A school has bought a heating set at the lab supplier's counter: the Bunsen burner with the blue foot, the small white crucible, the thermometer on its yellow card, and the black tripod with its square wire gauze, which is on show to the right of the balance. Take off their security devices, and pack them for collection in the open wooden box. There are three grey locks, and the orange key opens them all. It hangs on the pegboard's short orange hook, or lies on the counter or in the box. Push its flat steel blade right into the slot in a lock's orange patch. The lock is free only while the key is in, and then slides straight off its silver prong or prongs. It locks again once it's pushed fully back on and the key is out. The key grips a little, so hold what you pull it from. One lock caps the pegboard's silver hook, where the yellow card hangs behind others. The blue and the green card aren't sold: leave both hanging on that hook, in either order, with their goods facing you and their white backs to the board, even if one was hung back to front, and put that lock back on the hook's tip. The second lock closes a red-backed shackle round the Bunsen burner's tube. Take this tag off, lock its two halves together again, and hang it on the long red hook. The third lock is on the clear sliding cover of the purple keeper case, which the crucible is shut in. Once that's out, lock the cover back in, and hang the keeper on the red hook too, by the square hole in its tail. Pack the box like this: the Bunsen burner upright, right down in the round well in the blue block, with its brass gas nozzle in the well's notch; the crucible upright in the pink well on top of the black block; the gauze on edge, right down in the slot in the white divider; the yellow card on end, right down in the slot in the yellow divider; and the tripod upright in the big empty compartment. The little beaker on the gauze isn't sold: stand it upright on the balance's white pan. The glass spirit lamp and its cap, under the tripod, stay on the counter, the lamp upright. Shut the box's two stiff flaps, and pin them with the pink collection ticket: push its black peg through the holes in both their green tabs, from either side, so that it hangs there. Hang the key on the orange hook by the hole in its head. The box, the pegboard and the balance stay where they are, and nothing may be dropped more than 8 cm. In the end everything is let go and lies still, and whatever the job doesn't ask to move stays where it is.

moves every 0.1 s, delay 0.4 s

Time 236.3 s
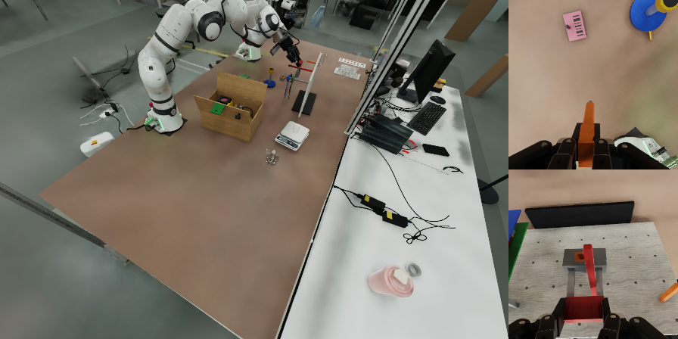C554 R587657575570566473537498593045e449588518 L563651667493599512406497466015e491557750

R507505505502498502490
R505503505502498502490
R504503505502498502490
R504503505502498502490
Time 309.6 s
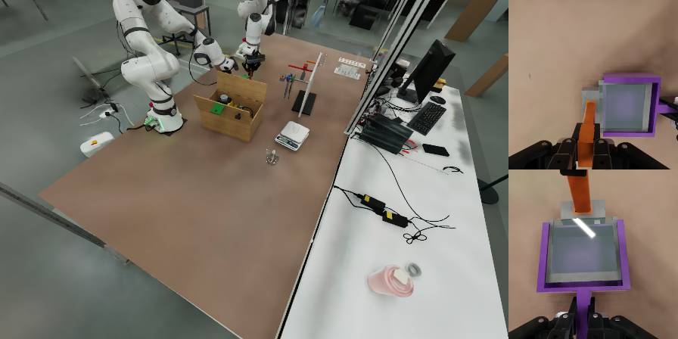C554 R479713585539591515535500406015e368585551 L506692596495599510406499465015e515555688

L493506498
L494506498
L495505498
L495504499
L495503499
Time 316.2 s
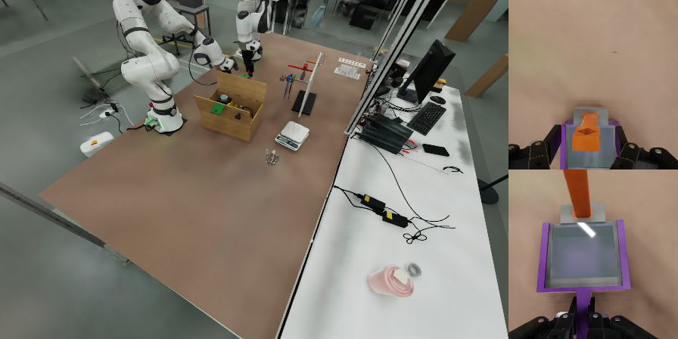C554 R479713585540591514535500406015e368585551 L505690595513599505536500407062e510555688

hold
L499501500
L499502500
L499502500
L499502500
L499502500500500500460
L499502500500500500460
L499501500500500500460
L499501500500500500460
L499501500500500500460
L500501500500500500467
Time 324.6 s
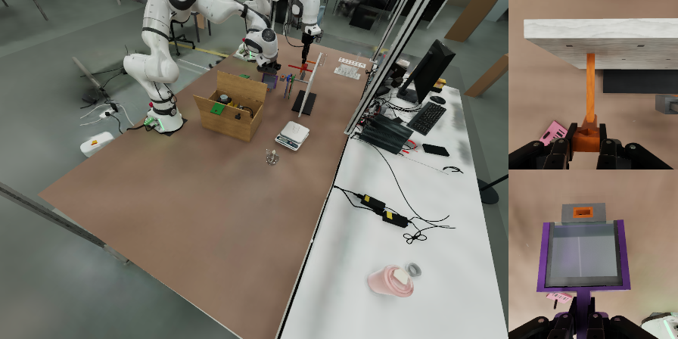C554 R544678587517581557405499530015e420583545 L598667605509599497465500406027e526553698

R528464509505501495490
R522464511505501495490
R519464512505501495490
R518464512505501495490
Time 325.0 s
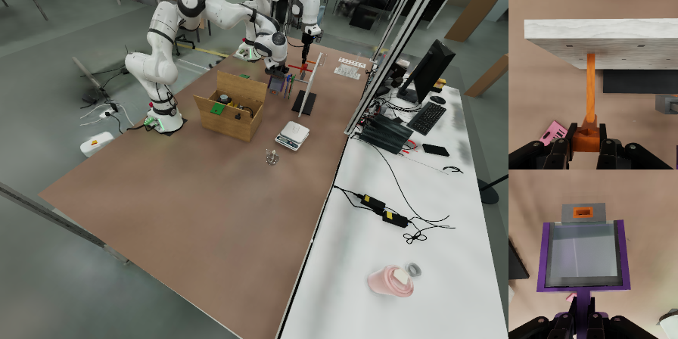C554 R556679582518581556406497534015e429590544 L598667605509599497465500406027e526553698

R518464512505501495490
R516467509504501496490
R512476502503501497490
R507484496
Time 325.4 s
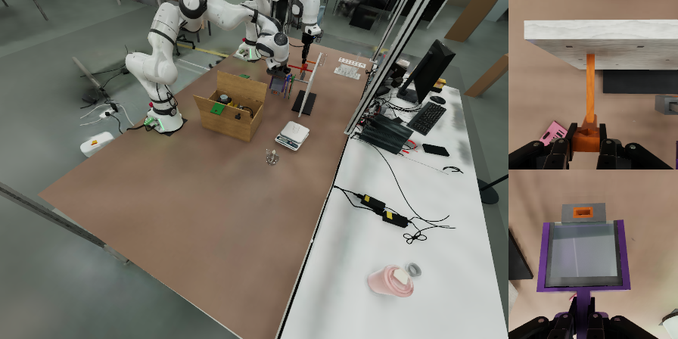C554 R558679582518581556406497534015e431591543 L598667605510599496465500406027e526553698

R502491494
R499495496
R496498498
R495500500
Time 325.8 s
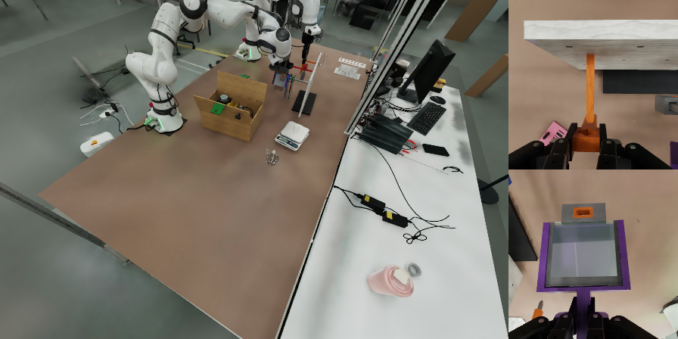C554 R562672586521578559406499534015e432591543 L598667605510599496465500406027e526553698

R495501499
R495502499
R495502500
R496501500
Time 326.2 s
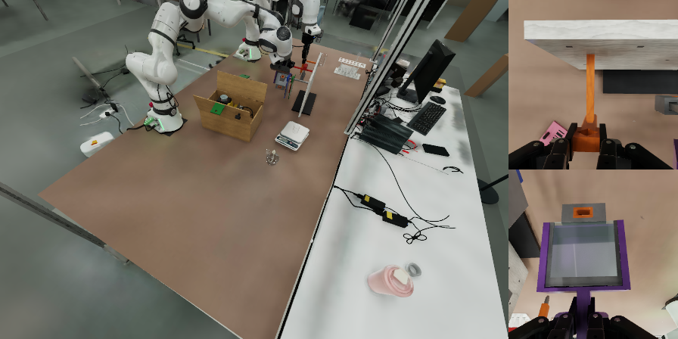C554 R564670585522577560406499535015e432590542 L598667605510599496465500406027e526553698

R497500500
hold
hold
hold
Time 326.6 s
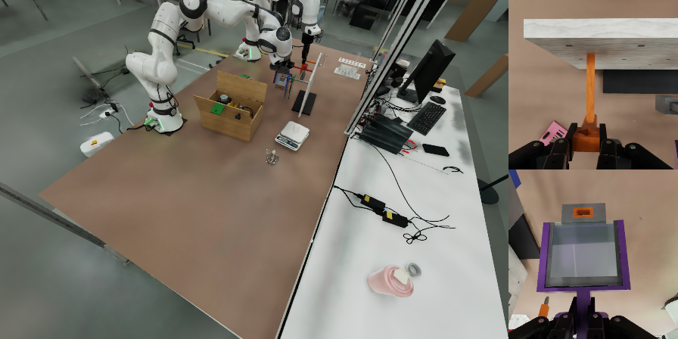C554 R563670584521577560406499535015e432590542 L598667605510599496465500406027e526553698

R501501499
R501501499
hold
hold
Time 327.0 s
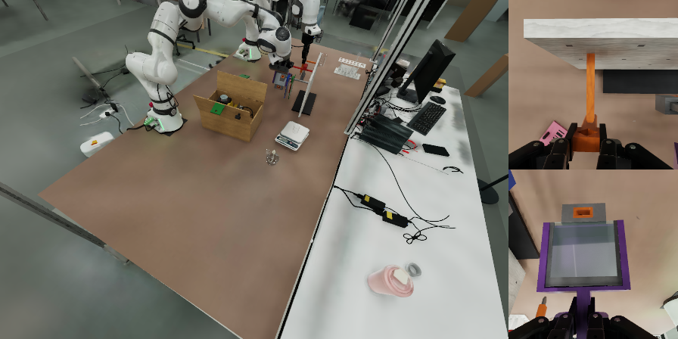C554 R562670585521577560406498535015e432589542 L598667605510599496465500406027e526553698

hold
hold
hold
hold
R502501499 L502500499
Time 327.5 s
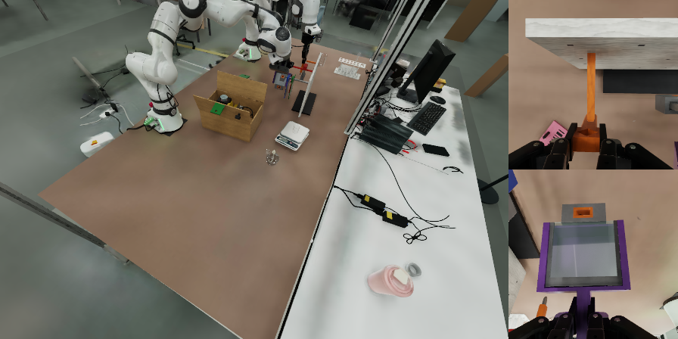C554 R562670584521577560406499535015e432589542 L598667605510599496465500406027e526553698

R503501498 L503500498
R505501497 L504500497
R506501496 L505500495
R507501496 L506500495
R508501495 L508500494
R509502496 L509500493
R510502496 L510500493
R511502497 L511501493
R511502498 L512502493
R512502499 L513502493
R512502500 L514503493
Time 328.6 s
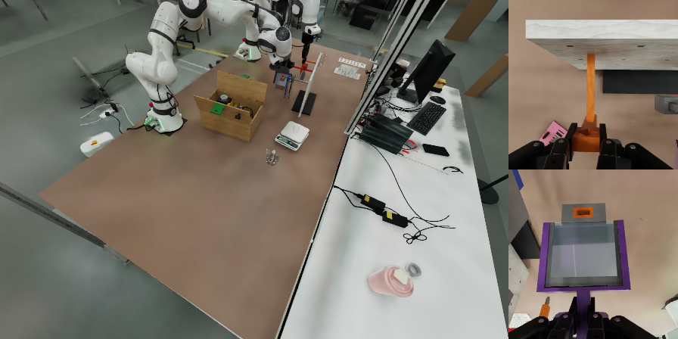C554 R563670583522577560407499535015e432589542 L598666605510599496465500406027e526553698

R512503500 L514503492
R512505500 L514504492
R512505500 L512504493
R512506501 L510504494
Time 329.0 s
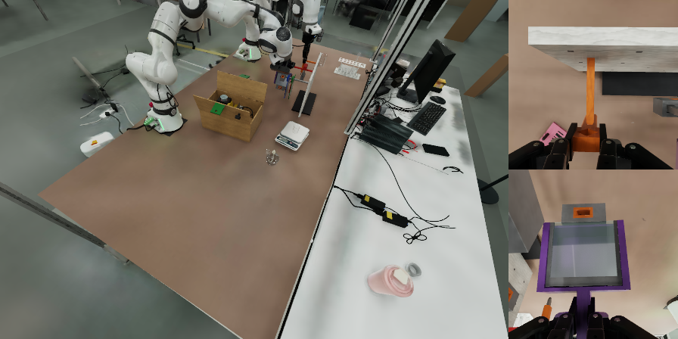C554 R564669582523577560407500536015e432589541 L599666605510599495465499406027e526553698

R512506500 L509504495
R512506500 L509503495
R512506500 L509503495
R511505500 L509502495
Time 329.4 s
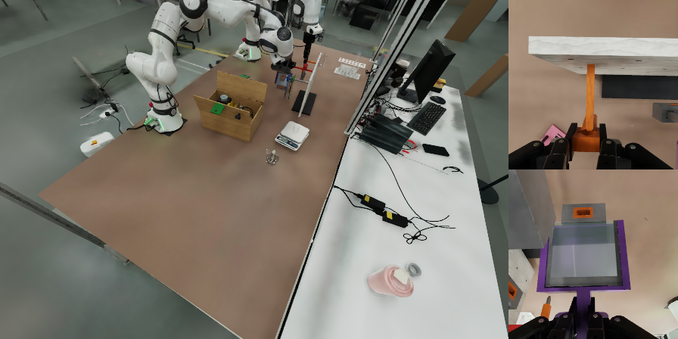C554 R565669582523577560407500536015e433590541 L601666604510599495466499406027e527554697

R511505500 L509502496
R511505499 L506500498
R511503499
R507501499 L496499502
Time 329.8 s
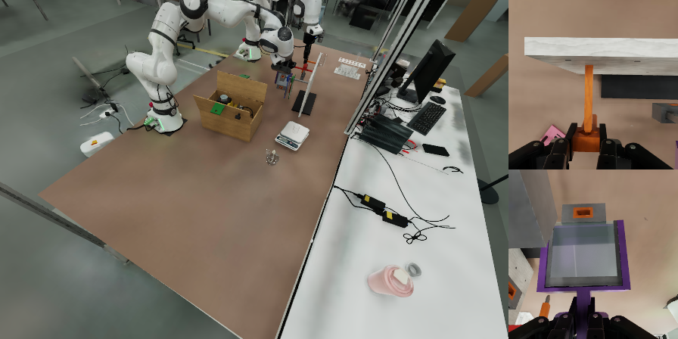C554 R565669582522577560406500535015e434590541 L601667603510599496465499406027e527554696

R503500500 L494499502
L495499502
R497499501 L495499502
R497499501 L495499501
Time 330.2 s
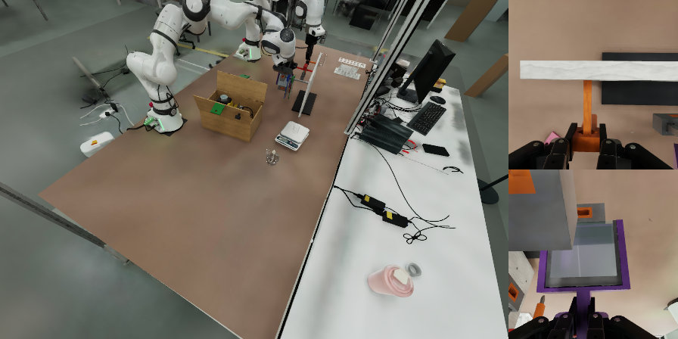C554 R568670582521577560406500534015e436592540 L604667602510599496465500406027e529555694

R497499501 L496499501
R497499501 L496499501
R497499501 L497499502
R497499501 L498499502
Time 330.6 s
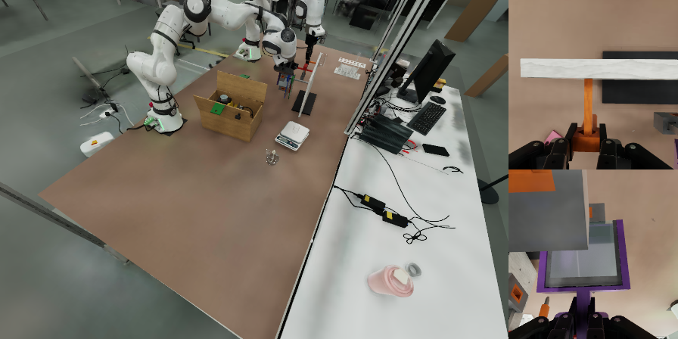C554 R569670581522577560406499535015e437593540 L604667602510599497465500406027e529555694

R497499501 L498499502
R497499501 L498499502
R497499501 L498499501
R497499501
R497499501
R498498501
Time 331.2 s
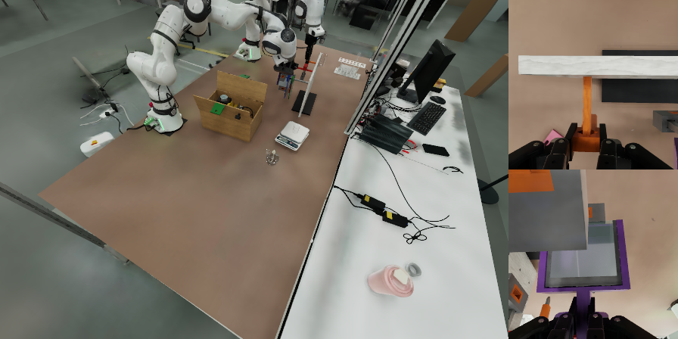C554 R569670581522577559406499535015e437593540 L603667602510599497465500406027e529555694

R498498500
R498498500
hold
hold
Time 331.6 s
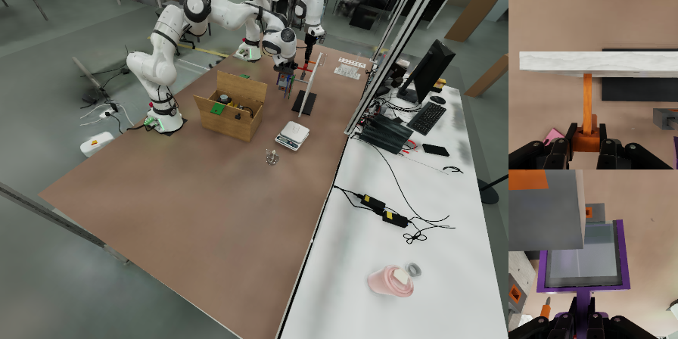C554 R569671582521577559406499535015e437593540 L603667603509600497465500406027e528555694

hold
hold
hold
hold
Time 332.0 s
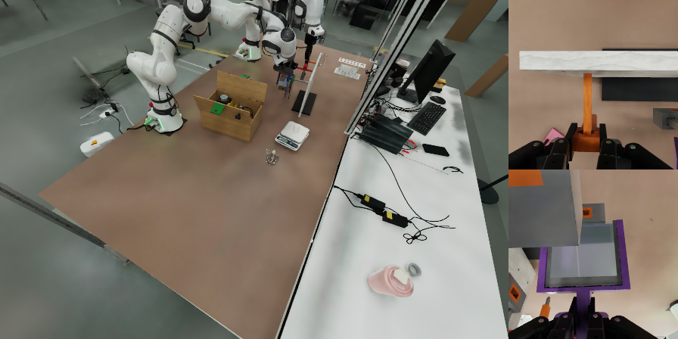C554 R568670582521578559406499535015e437593540 L603667603509600497465500407027e528555694

R504498499 L505499498
R508499497 L509499497
R513499495 L513499495
R517499494 L517499494
R522500493 L520500493
R525501492 L523501492
R528502491 L523501492
R529503490 L521500492
R526503492 L519500493
R522503493 L518500494
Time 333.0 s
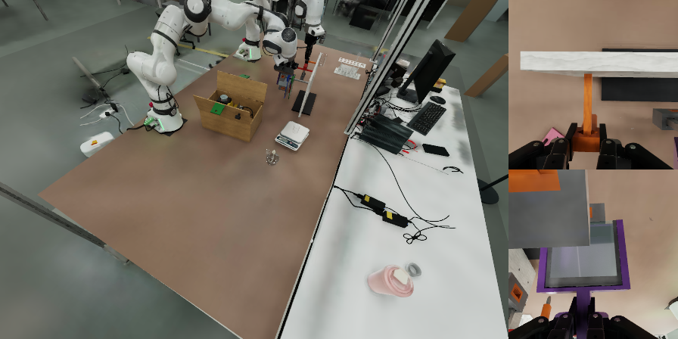C554 R569670581520577560406498534015e438593539 L603667603509600496465499406027e529555694

R519503494 L517500494
R516503495 L517500494
R515503496 L516500494
R515503496 L512500496
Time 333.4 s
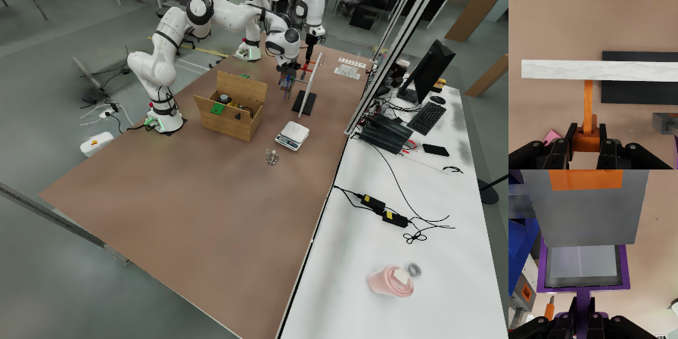C554 R572670580520577560406498534015e441595538 L604667602509600496466499406027e529555693

R514503496 L507500498
R511503498 L504500499
R506503499
R502503501
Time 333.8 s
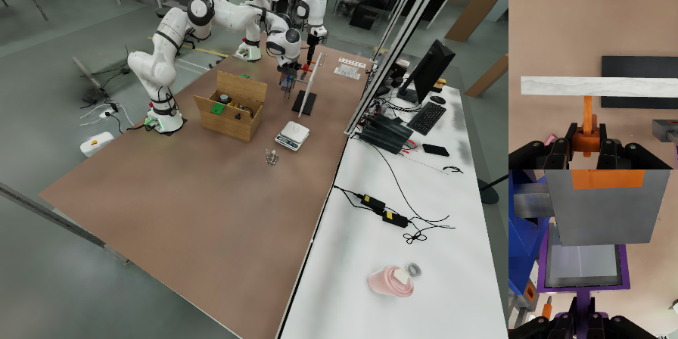C554 R574670579520577560406498535015e442596537 L607667601510599496465499406027e530556692

R499503502 L498500501
R498502502 L498500501
R498502502 L498500501
R498502502 L498500501
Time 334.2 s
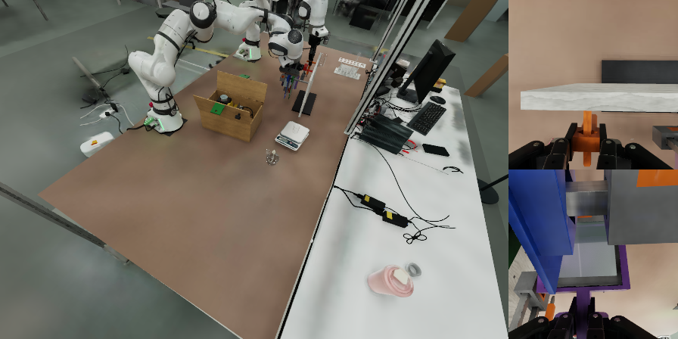C554 R577670578521577560406499535015e444598536 L609667600510599496465500406027e531557691

R498502502 L498500501
R498501502 L498500501
R498501502 L498501501
R498500501 L498500501
R498500501 L498500501
R498499501 L498500501
R498499501 L498501501
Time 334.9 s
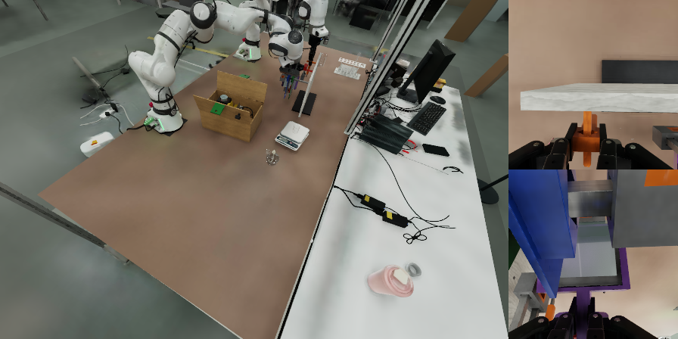C554 R577670578521577560406499535015e444598536 L609667600510599496465500406027e531557691

R498499501 L498500501
L498500501
R498499501 L498500501
R498499501 L498500501
R498499501
R498499501
R498499501
R498499501
R498499501
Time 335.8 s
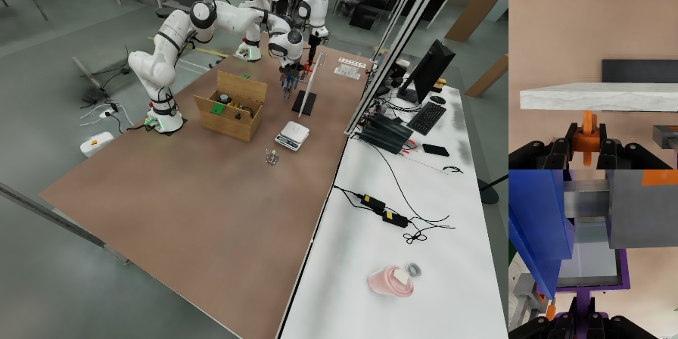C554 R577671578522578559406499535015e444598536 L609667600510599496465500406027e531557691

R498499501500500500525 L499500500500500500533
R498499501500500500525 L499500500500500500533
R499499501500500500525 L499500500500500500533
R501499499500500500517 L499500500500500500526
R502498497500500500508 L499502500500500500517
